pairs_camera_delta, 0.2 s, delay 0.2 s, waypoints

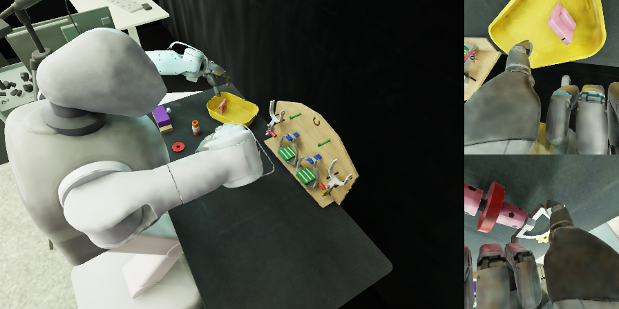R -97 38 1102, -2 67 74, 59 60 -54, 65, tips -58 -59 202, -56 -138 201, -27 -79 96, -7 -82 91, 12 -87 82. L -52 -310 1273, 18 69 70, 42 -70 58, 73, tips -60 54 197, -61 141 197, -26 79 97, -7 82 92, 11 86 82. Camera 926, 0 -63 -78

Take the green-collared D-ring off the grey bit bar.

R: position x=-1 y=-23 z=-27 rotation rx=+0.4 ry=+0.0 rz=+0.7 grip=-43 | L: position x=+0 y=+0 z=+0 rotation rx=+0.1 ry=+0.1 rz=+0.0 grip=+2 thumb thumb_x=+0 thumb_y=+1 thumb_z=+0 index index_x=+0 index_y=+0 index_z=+0 middle middle_x=+0 middle_y=+0 middle_z=+0 little little_x=+0 little_y=+0 little_z=+0
